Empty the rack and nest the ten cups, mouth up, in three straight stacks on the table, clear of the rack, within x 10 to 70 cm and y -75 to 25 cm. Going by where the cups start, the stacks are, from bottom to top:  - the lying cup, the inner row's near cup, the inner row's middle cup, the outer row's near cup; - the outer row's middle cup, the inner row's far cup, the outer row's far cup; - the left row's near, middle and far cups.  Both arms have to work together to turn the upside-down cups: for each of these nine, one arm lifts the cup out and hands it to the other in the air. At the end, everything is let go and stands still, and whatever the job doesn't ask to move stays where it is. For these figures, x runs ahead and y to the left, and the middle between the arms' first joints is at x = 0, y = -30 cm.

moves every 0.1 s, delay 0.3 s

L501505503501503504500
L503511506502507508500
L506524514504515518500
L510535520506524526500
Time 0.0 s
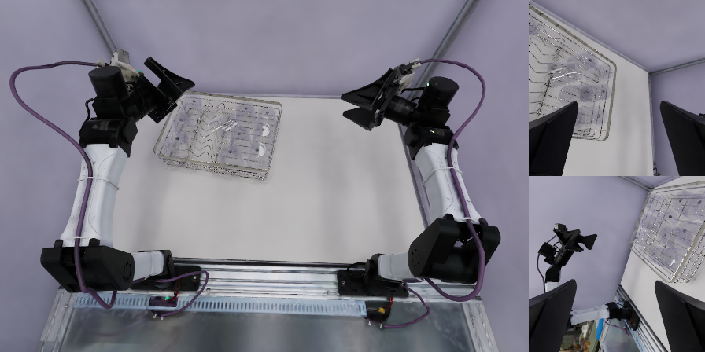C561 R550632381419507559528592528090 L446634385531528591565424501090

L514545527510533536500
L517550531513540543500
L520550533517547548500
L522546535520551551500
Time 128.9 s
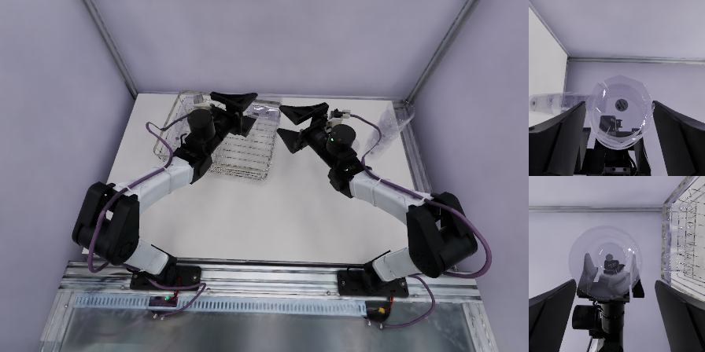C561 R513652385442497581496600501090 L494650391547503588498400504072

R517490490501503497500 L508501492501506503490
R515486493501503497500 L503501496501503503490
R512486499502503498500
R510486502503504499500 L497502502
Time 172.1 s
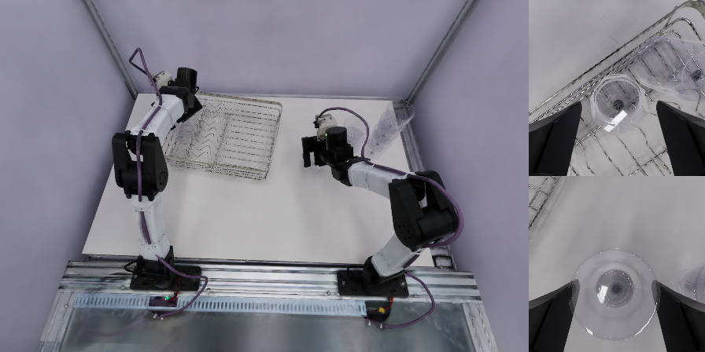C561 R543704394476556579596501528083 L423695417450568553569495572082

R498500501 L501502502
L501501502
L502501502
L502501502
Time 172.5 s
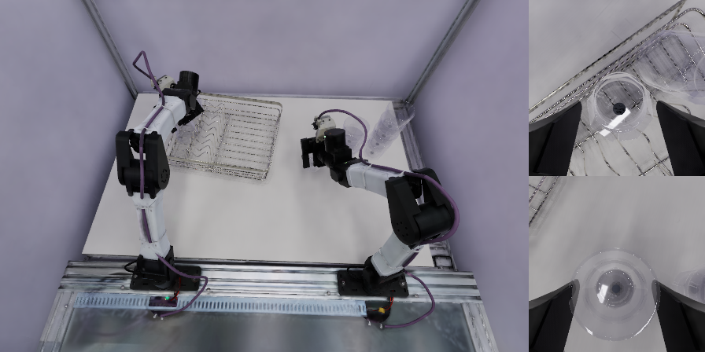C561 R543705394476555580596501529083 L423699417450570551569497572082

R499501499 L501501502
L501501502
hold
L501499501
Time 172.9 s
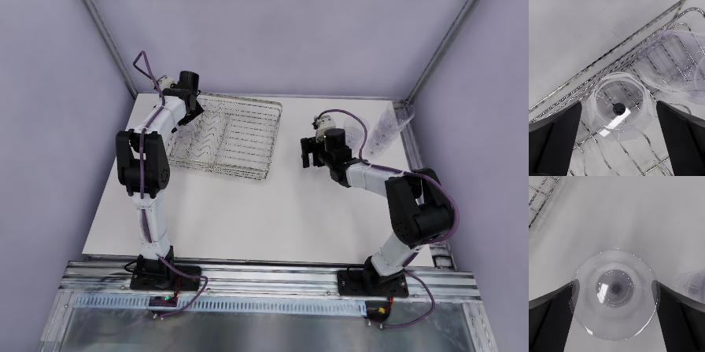C561 R543705394476555580596501529083 L423699417450570551569497572082

L501499501
hold
hold
R500500500500501500514 L500499500501500500468
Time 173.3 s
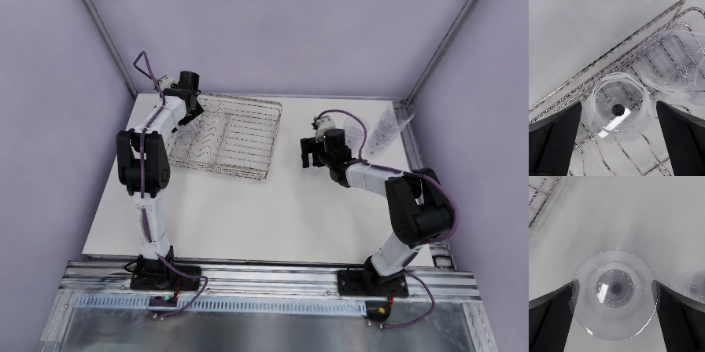C561 R543705394476555580596501529083 L423699418450570551569497572082

R500500500500500500508 L500499500500500500468
R501496498500500500507 L500499500500500500476
R502492496 L500499500500500500484
R504479489 L501496500500500500484
R505465484 L501493500500500500484
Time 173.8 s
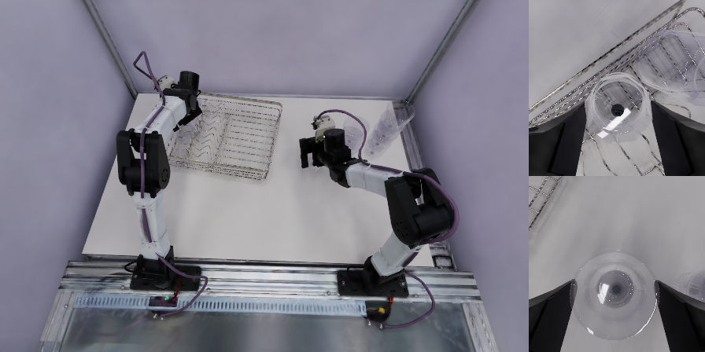C561 R542704394476555580596501529089 L423699418450570551569497572067

R506454481499500501500 L501479500
R505451480499501502500 L501466500
R500461485497501507500 L502449499501500501490
R496471488494502511500 L502440496
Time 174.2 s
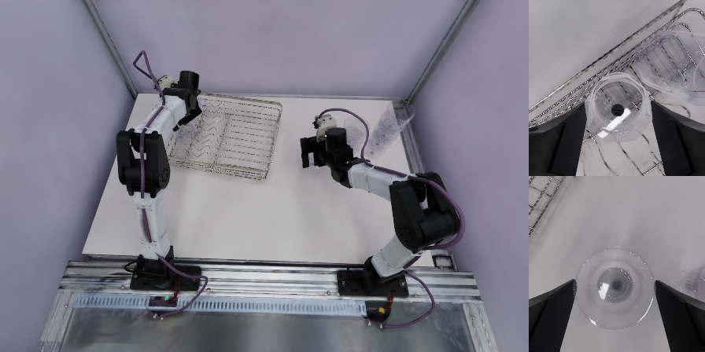C561 R543700392476554580596501529089 L423698418450570551569497572067

R491476489492502518500 L503441491501499504490
R487474489492502524500 L505447487502499507490
R483466488492502531500 L508459482502499508490
R482457489493504536500 L509463480503500509490
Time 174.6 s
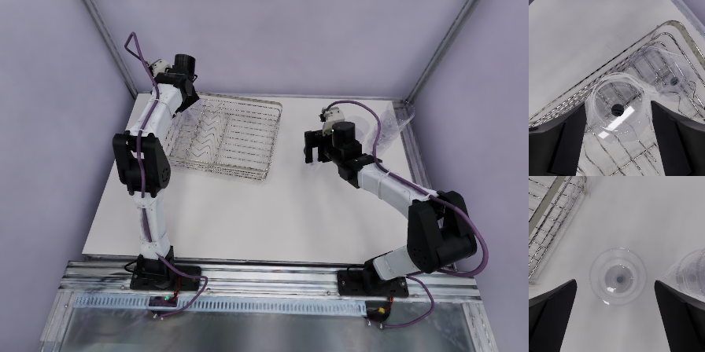C561 R543689389474552581596506527089 L424682420450567555569493572067

R482452490493505540500 L517458476508503500490
R479449490492505543500 L524450471514506491490
R477447490492505545500 L539448463518511477490
R477445490492505547500 L554447462522516464490
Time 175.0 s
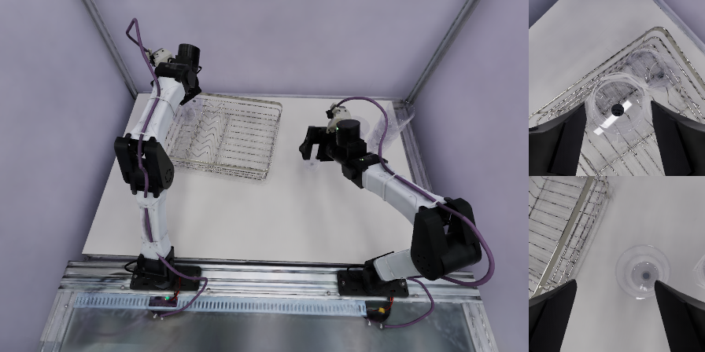C561 R539684386463549579592532523089 L427674418447564556570496571067

R477445490492505547500 L573453465525522452490
R479448489492505547500 L586460467526527445490
R480452488491504546500 L600467470526530440490
R480454488492504544500 L609467473527532437490
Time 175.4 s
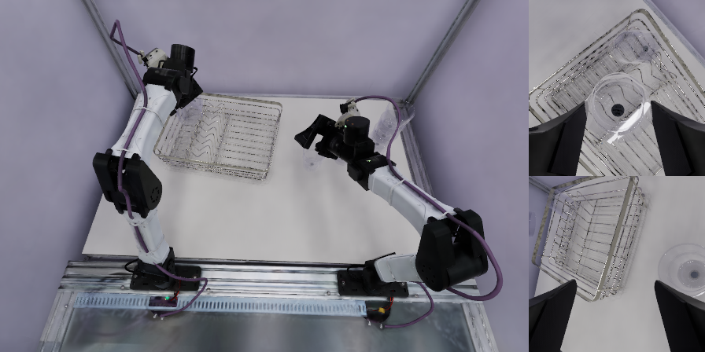C561 R533672384451537579573567514089 L436663406464565567573475564067

R481454489493503541500 L614465478528533436490
R481454489494503539500 L615460480529533437490
R485458490496502534500 L606454484529529442490
R490463493496503530500 L596449485529526446490
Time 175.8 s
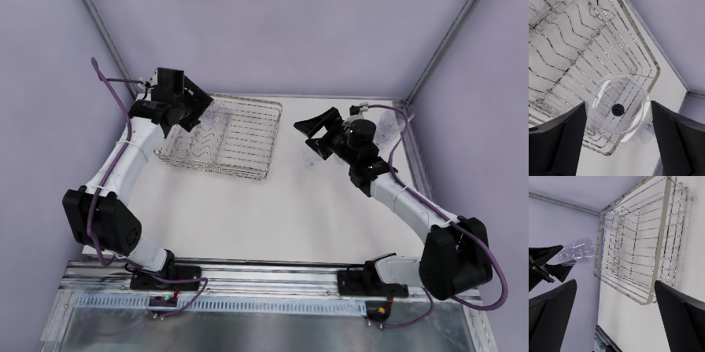C561 R528661382445520581541591505089 L459661394513559579560431542067

R495471495497503522500 L574445488526520456490
R498476496498503517500 L554450491522516465490
R501483497500502510500 L531460493517511477490
R502489497500502506500 L515468492513507485490
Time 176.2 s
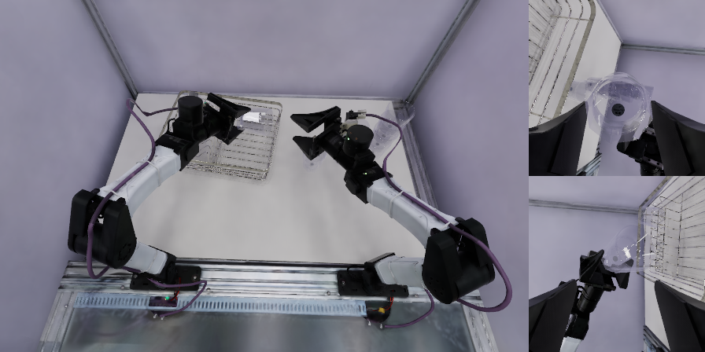C561 R522653380442507581512599500089 L488660388554531579525405520067

R503492498501501503500 L507474491510505491490
R502494497 L505482491507505494490
R502495497 L505488491506505496490
R502495497 L505491490505505497490
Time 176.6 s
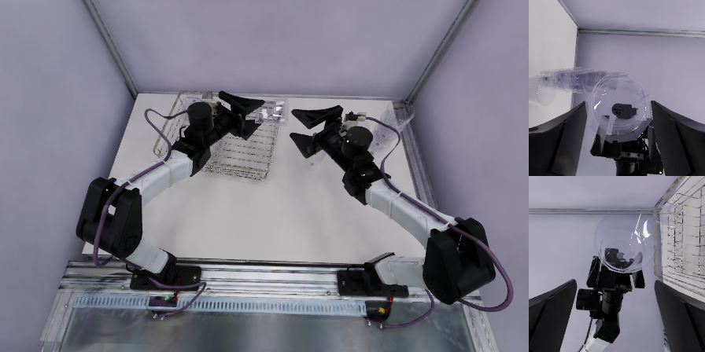C561 R521650380444502583501600499089 L498653389563509577505400508067

R502496497 L504492492504504497490
R501497498 L503493494503503498490
L502493496503502499490
L501495497
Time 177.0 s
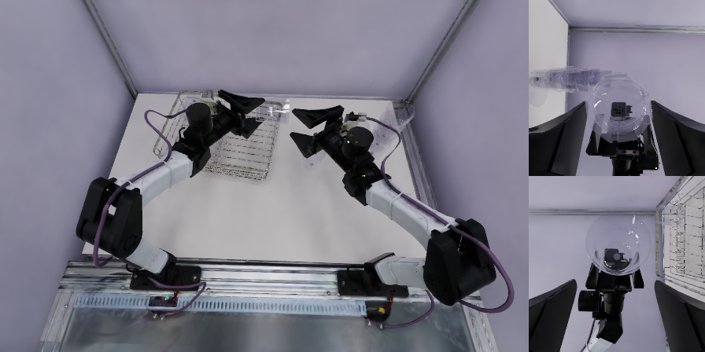C561 R522649379444501583500600499089 L498651388565505576502400505067

R500502501 L500497498
R500502501
R500502501
R500502501
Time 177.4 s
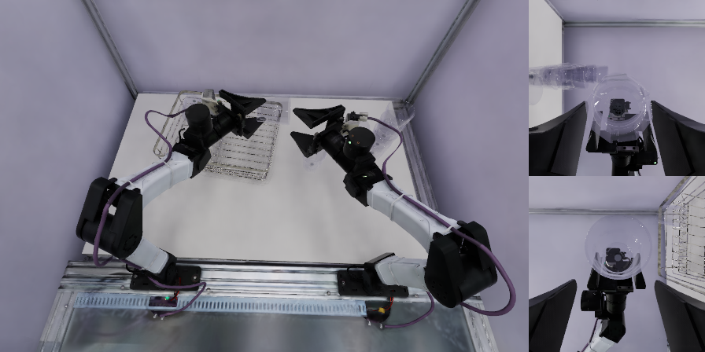C561 R522648379444500583500600500089 L499649386567502574500400503067

R500502501
R500502500
hold
L499502501
L499503501
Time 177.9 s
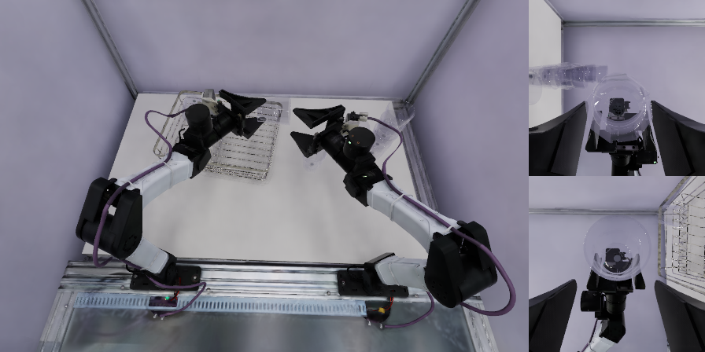C561 R522648379444500583500600500089 L499649386567502574500400502067

L499503501
L499503501
L499503501
L499502501
L499501501
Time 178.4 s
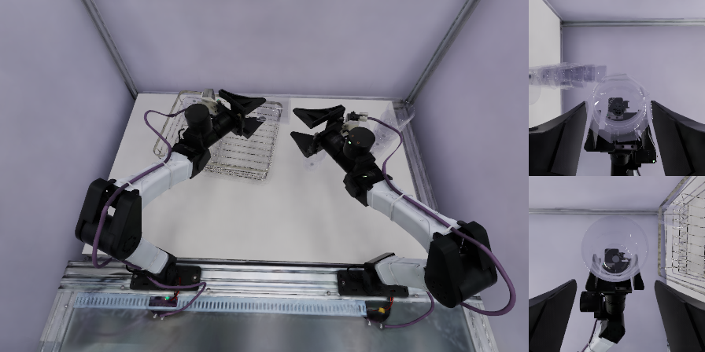C561 R522648379444500583500600500089 L499649386567502574500400502067

hold
hold
hold
hold
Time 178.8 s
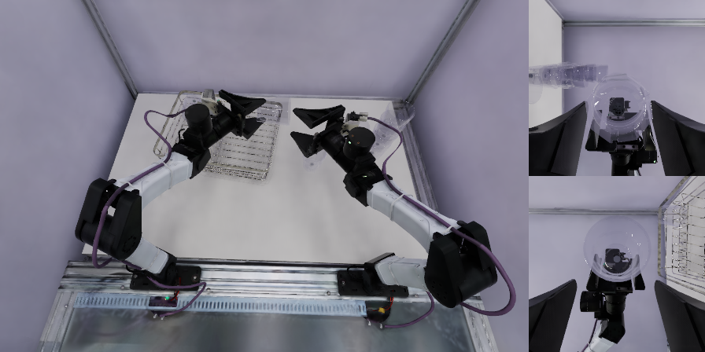C561 R522648379444500583500600500089 L499649386567502574501400503067

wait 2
R499500501
hold
R494500509
R490500517
R483499527
R480488533503500502500
R481480530505500503500 L502498498
R483480526505501503500 L509498493500505499490
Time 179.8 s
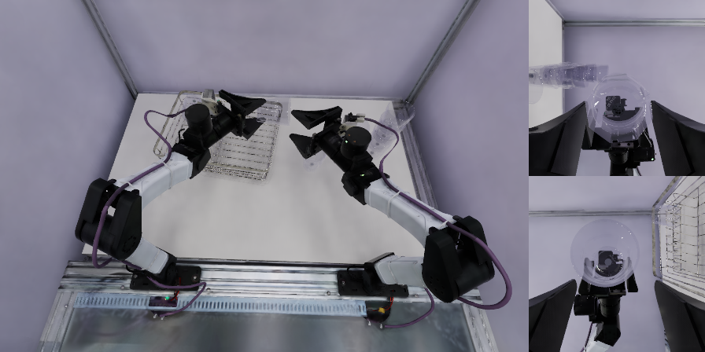C561 R521652381444504583501600496089 L499649386567503575501400503067

R489482516505501502500 L514498488500508499490
R492484509504501502500 L516498487501509499490
R494489504503500501500 L513497489501508499490
R497492504 L500497499
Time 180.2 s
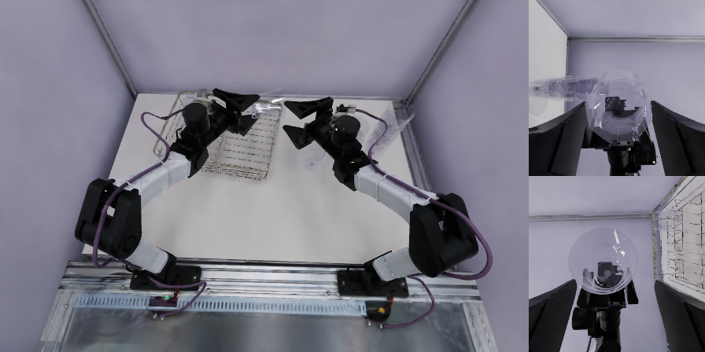C561 R517652390444503583500600496089 L495650390561503579501400504067

R498492505 L490497509501495499490
R498492505 L489497511501494499490
R498492504 L491498510501494499490
R499493502 L491498509500494499490
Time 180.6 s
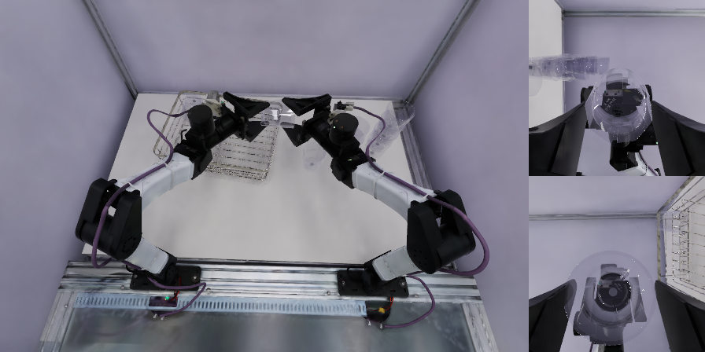C561 R515650390443502582499600497089 L502650383571503570501400504067

R500496501 L493500508500495500490
R501498501 L495501506499496500490
L496502505499497500490
L498502503
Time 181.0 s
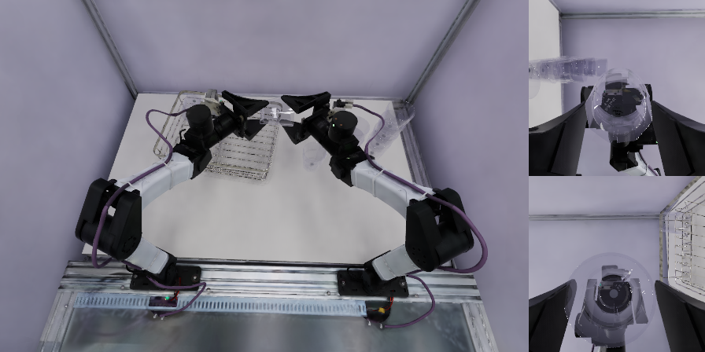C561 R515649392444501583499600498089 L501649384570502571500400502067

L499502501
L501502500
L502502499
L502502499
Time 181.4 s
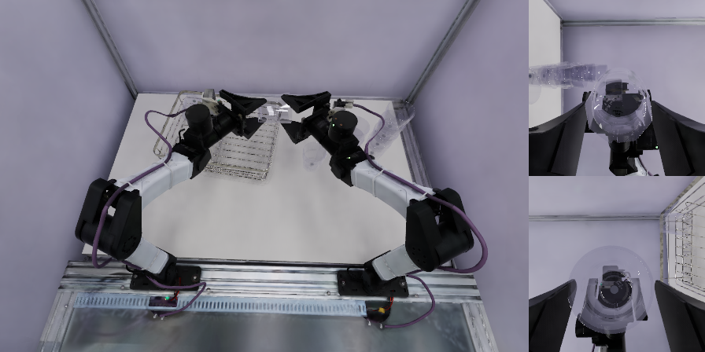C561 R515649392444501583499600499089 L500649386567501574500400502067

L502502499
L502502499
L501502499
L501502499
L501502499
L501502499
R499499499500500500479 L501502500
R499499499500500500479 L501502500
R500500499500500500484
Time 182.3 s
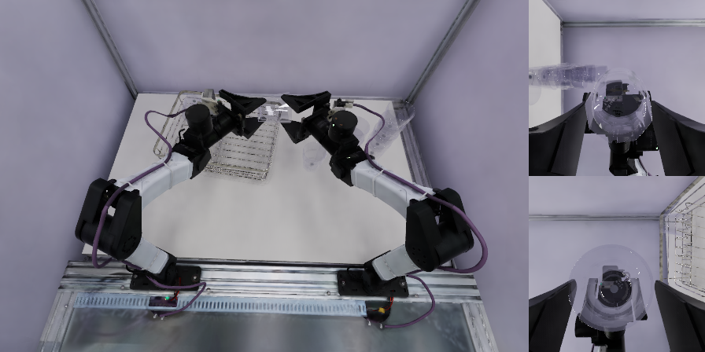C561 R515648392444500583499600499089 L499649386567501574500400502067

R500500499500500500486
R500500499500500500486 L500501500500500500516
R500501499500500500486 L500501500500500500516
L500501500500500500514
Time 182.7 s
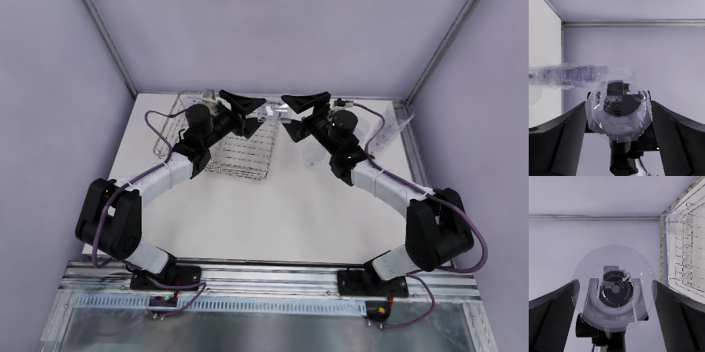C561 R515648392444500583499600499083 L499649386567502574500400502067

R500498499 L500502500
R500497499 L500503500
R500497499 L500503500
R500497499 L500503500
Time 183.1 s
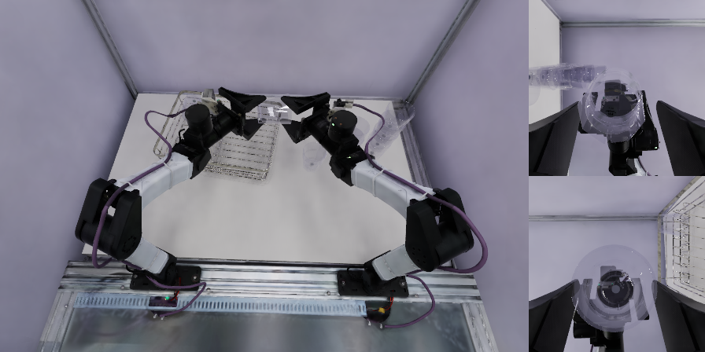C561 R515649392444502583500600498083 L499648386567501574499400502082

R501497500 L499503500
R502497499 L498503499
R509497500 L491503497
R515498500 L485503493
R524501500503499492490 L476505496500501505500
R532503501505499485490 L470503498502502509500
R538507501509497471490 L467506509505505520500
R537512500510496460490 L466514519507507531500
R534520500512494448490 L461521532510510543500
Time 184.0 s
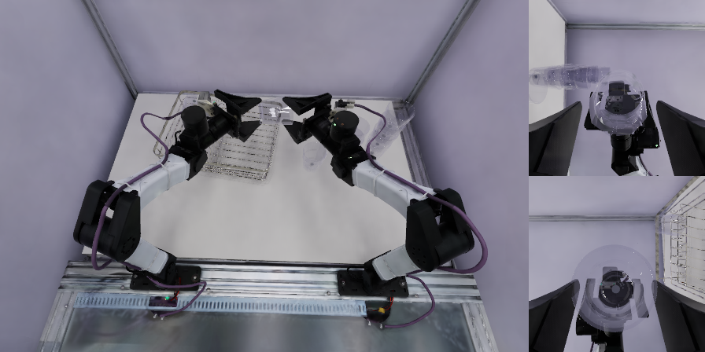C561 R517650392444503583503600499083 L495651387566503575501400503082

R533524500514492440490 L457531541511512553500
R532532497515492435490 L450548547509513562500
R533540496515492431490 L445559548507513568500
R531545495514493432490 L441562547507514572500
